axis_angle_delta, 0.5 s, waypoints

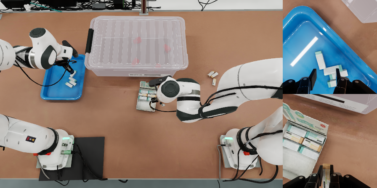R 235 -90 90, 21 -2 -98, 27 -96 8, 18. L 428 484 93, 0 0 -100, -71 -70 0, 42. Camera -82 21 1040, 35 1 -94, 0 -100 -1

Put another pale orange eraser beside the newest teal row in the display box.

right position: -0.7 7.7 -0.6; rotation: -0.32 -0.23 0.92 39.7; gripper: 0.0
left position: 1.9 1.2 -2.7; rotation: -0.08 0.05 1.00 10.7; gripper: 4.2
